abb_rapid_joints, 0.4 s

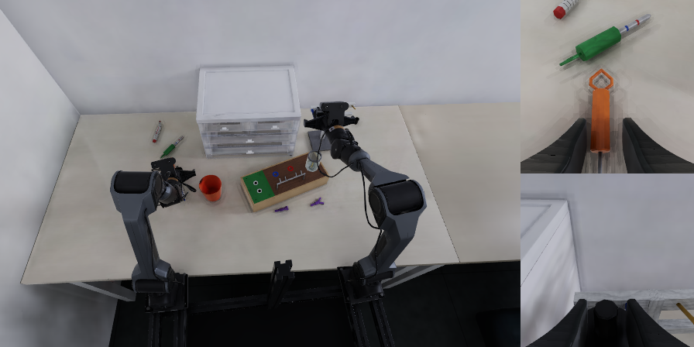R joints 3 101 -61 21 -18 -16, 514 -225 229, 95 6 -31, 6 -100 -2, 27. L joints -7 118 -37 -20 -40 6, 423 320 23, 79 18 -59, 22 -97 0, 25. Camera -159 30 990, 50 -3 -87, -5 -100 1
T_ROB_R: MoveAbsJ [3.4,101.1,-61.1,21.3,-18.0,-16.3], vmax, fine, tool0;
T_ROB_R: g_MoveTo 27.0;
T_ROB_L: MoveAbsJ [-7.1,118.3,-37.3,-20.2,-40.4,6.4], vmax, fine, tool0;
T_ROB_L: g_MoveTo 25.4;

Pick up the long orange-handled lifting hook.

T_ROB_L: MoveAbsJ [-6.6,119.1,-37.5,-19.4,-40.8,5.8], vmax, fine, tool0;
T_ROB_L: g_MoveTo 24.1;
